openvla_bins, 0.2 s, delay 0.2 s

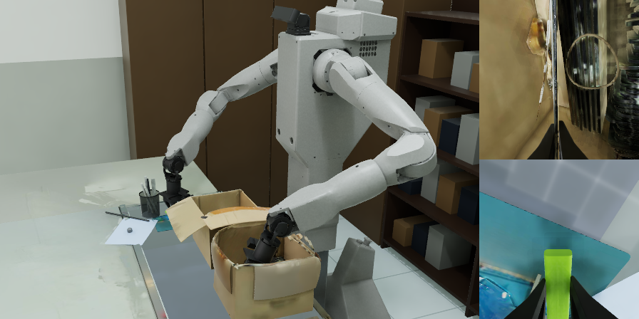R -261 213 2092, 0 94 33, -72 23 -65, 20. L 28 365 1536, -40 89 23, 90 32 30, 4. Camera 974, 0 -94 -34

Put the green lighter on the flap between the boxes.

129 103 121 126 122 126 0 128 128 128 128 128 128 0
